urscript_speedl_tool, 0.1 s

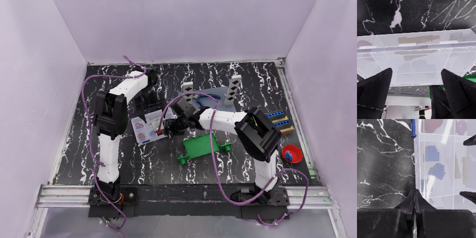R -67 890 452, -70 71 -3, -30 -26 92, 0. L -135 884 537, 4 100 -9, 96 -1 29, 82. Camera 939, -2 86 51, 100 2 0

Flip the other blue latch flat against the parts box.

speedl(in_tool([0.014, 0.004, -0.007, 0.00, 0.03, -0.01]), a=5) # right
rq_move(255) # right
speedl(in_tool([0.000, 0.000, 0.000, 0.00, 0.00, 0.00]), a=5) # left
rq_move(9) # left
